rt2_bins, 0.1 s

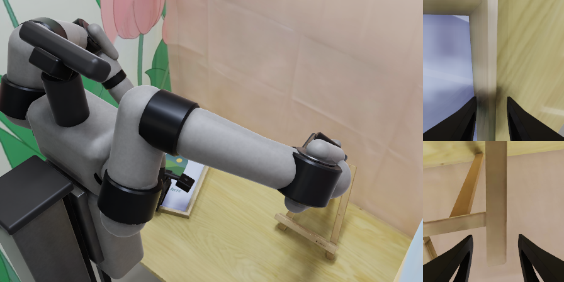R 511 -257 219, 65 9 -75, 4 99 15, 45. L 223 94 25, -22 -18 -96, -88 -38 28, 30. Camera -323 -573 1097, 55 46 -69, 65 -76 0

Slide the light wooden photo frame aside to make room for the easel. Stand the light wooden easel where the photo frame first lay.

0 128 128 128 128 128 128 126 128 128 128 128 128 128 170
